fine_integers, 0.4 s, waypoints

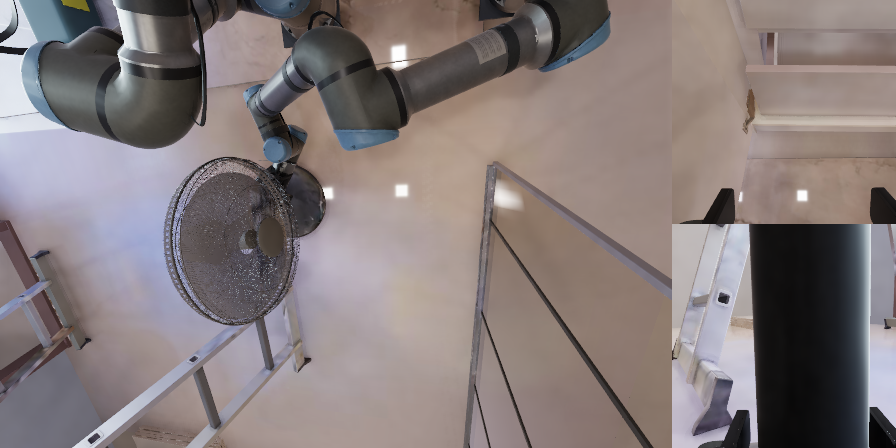R -576 510 118, -85 53 2, 53 85 -1, 75. L 373 310 604, 47 0 -89, 2 -100 1, 87. Camera -239 6 1111, -36 22 -91, -9 -98 -20
-57583,51010,11755,-4324,-15010,-4352,7454,37303,30962,60411,30474,296,7520,8730

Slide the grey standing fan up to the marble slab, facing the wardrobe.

-58633,49954,11827,-4171,-15041,-4193,6609,37304,30963,60414,30474,296,7521,8731
